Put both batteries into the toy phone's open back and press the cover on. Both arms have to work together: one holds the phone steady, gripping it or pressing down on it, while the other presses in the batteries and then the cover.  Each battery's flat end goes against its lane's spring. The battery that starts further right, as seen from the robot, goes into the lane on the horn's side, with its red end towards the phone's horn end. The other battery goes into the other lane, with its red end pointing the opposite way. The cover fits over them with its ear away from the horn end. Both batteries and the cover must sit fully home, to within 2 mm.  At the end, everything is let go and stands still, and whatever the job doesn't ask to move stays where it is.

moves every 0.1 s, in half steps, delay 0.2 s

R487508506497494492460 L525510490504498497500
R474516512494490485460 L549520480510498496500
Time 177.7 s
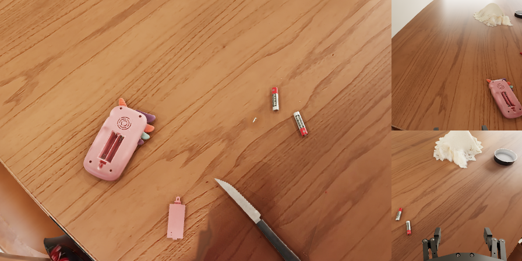C567 R583672320507555583600497494071e581667193 L416680325546559566583497445071e411660207

R468520515484474466466 L587534464513498494500
R468520515476462451485 L608542456517496491500e594502414
R475516518475456443494 L624546450518496489500e598488405
R473514521477452443500e636394592 L623550446517496489500
R477514520477450445500e634362604 L610558456515496490500
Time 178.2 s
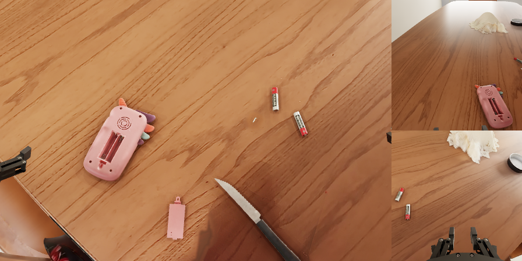C567 R576677323505564577595472517026e594660202 L434687319546548574585500447071e426662195

R489512518477448443500 L598564466513496490500e539474451
R487508520477446447500 L570562479505498493500e496480472
R483506523478446451500 L550556482
R482506525478444453500 L523528494
R480506526479442455500 L508510499e463492498
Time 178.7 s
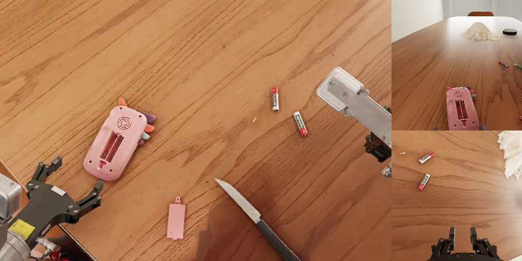C567 R567683326504578562556447564025e617632226 L456700311546537581586501450071e438657182

R476506524479438459500 Le447488498
R476506524478438461500 L503504493
R477510524478438465500 L503502495
R476510524479436467500 Le468492501
R477514520479436469500 Le458490503
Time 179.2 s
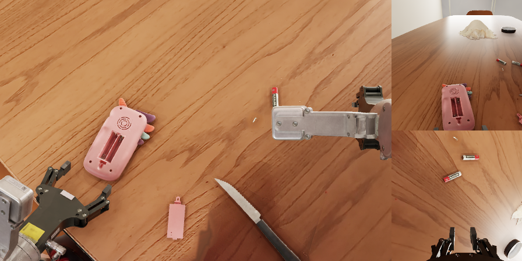C567 R560687330503589546493454589025e614609246 L458703310547537580586500449071e432656181

R473514521479434471500 L503502495
R473516519478434475500
R473514521476432479500
R475518520477432481500 Le468492503
R477520520479432483500 Le466490505
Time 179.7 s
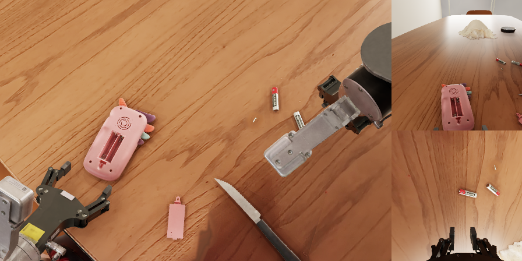C567 R553691333502596528433480572025e602601260 L458703310547537580586500449071e429655181

R478526514480432487500
R478530514478430489500
R483536509476430492500
R485538508477430496500
R493536505480438499500
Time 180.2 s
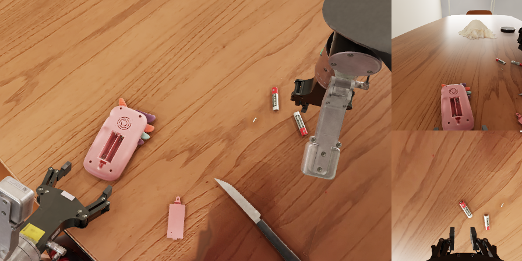C567 R547697337502600510402500517025e587602269 L458703310547537580586500449071e425654182

R492536501482446501500 Le483496505
R491540497488470502500 Le485496505
R502542498493484497500e447516509
R506526499497494496500
R504510499
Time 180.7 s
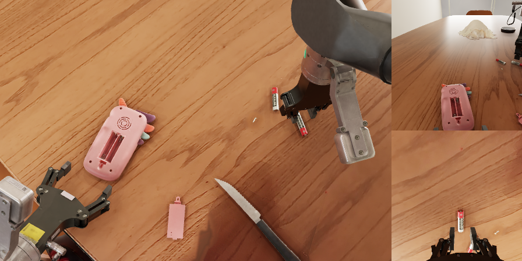C567 R544706338500600496404499474025e570608274 L458703310547537580586500449071e423653182

R500502500
hold
hold
R498508498
R498512498
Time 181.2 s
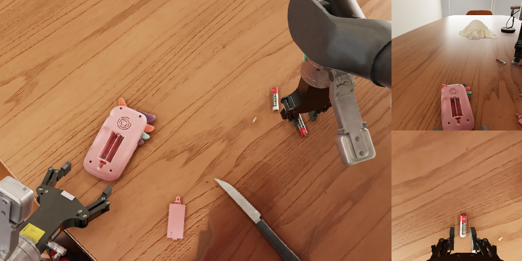C567 R545708338501600496404500472025e567609274 L458703310547537580586500449071e423653182

R500514498
R500512500
R500514500
R498514500
R500514500
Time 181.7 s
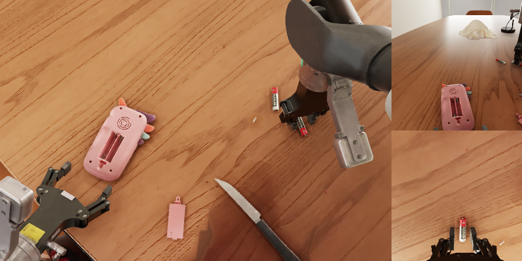C567 R545711337501600496404500472025e566611274 L458703310547537580586500449071e423653182

R500514500
R500514500
R500514500
R500510500
R500500500
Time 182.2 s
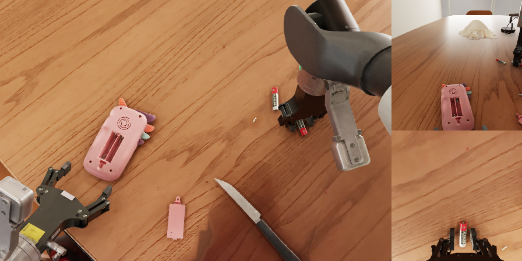C567 R545714337501600496404500472025e565613274 L458703310547537580586500449071e423653182

R500500500
R500498500
hold
hold
hold
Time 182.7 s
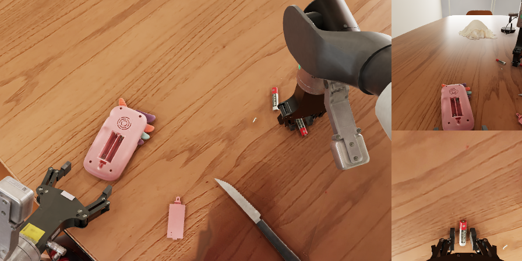C567 R545714338501600496404500472024e564613274 L458703310547537580586500449071e423653182

R500498500500500500475 L503516506
R500496500500500500475 L506530513
R500496500500500500486 L510534523
R500498500500500500491 L513528528
R502498500500500500491 L513518532
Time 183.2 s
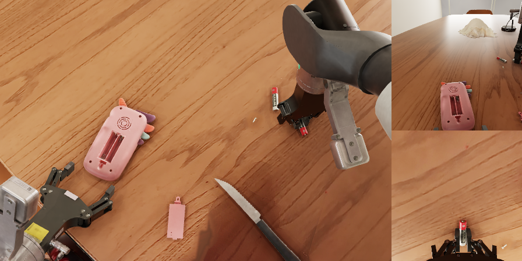C567 R544713338501600496404500472009e564613274 L459706312547537580586500449071e423655184

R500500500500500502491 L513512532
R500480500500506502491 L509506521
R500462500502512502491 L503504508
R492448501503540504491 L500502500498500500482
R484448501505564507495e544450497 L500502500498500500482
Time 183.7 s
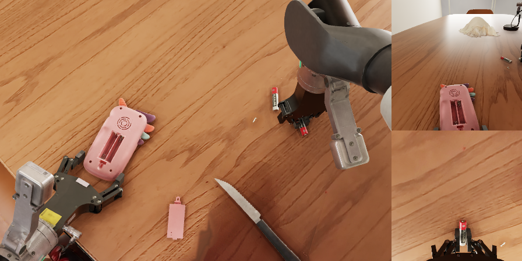C567 R544711337500600496403499475007e566611274 L462710318547537580586500449071e425659190

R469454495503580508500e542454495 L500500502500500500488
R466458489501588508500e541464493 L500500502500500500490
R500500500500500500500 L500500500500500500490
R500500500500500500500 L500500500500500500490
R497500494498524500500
